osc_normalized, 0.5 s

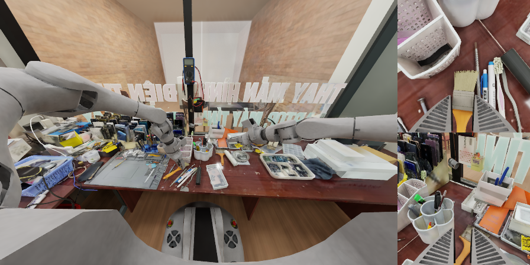R 381 -183 207, 69 42 -58, 52 -85 0, 25. L 297 144 49, 18 -17 -97, -65 -76 1, 33. Base. Camera -235 25 618, 87 0 -50, 0 -100 0

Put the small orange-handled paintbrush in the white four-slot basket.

[0.000, 0.000, 0.000, 0.000, 0.000, 0.000, 0.56, -0.012, 0.012, 0.038, -0.025, -0.032, 0.018, 0.54, 0.000, 0.000, 0.000]
